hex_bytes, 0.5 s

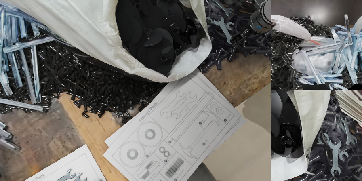R 302 818 396, -3 98 19, 82 -8 56, 27. L -439 748 128, -26 56 79, 95 0 32, 62. Camera 931, 0 96 27, 100 0 0

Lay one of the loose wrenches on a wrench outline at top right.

87B85E87D7B27E787D94F800800800800800800000
